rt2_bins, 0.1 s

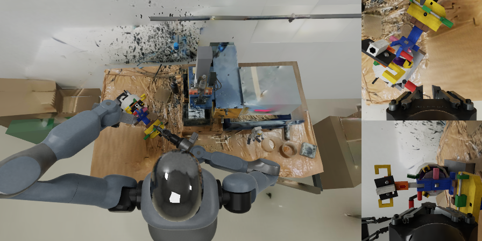R 368 141 200, 59 80 -13, -7 -10 -99, 0. L 378 317 285, 28 17 -94, -95 21 -24, 18. Camera -16 -15 1283, 36 1 -93, -1 -100 -1

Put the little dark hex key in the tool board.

0 128 128 128 128 128 128 255 127 132 126 125 128 133 210
